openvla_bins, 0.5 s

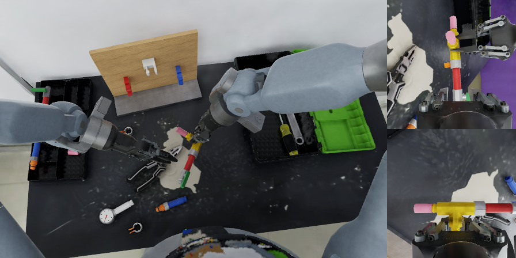R -2 27 884, -40 36 84, -35 79 -51, 24. L -64 89 821, 83 37 42, 52 -22 -83, 39. Camera 940, 0 -34 -94

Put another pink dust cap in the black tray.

126 131 128 163 141 100 0 120 109 128 190 139 166 98
